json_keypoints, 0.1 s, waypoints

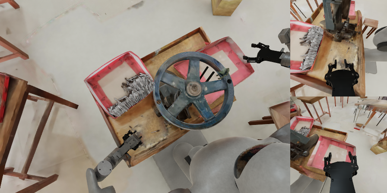R 360 -421 227, 74 32 -59, 40 -92 0, 71. L 275 244 87, 22 -70 -68, -96 -29 -1, 32. Camera 273 201 1014, 17 -10 -98, -48 -88 0
{"right": {"points": [270.9, -459.6, 297.6, 341.8, -379.3, 227.1, 378.1, -462.4, 227.2]}, "left": {"points": [248.9, 328.7, 168.4, 250.7, 237.0, 86.9, 300.0, 252.0, 87.3]}}

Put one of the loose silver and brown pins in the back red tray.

{"left": {"points": [230.6, 270.5, 129.4, 228.0, 180.8, 47.1, 269.0, 189.3, 47.1]}}
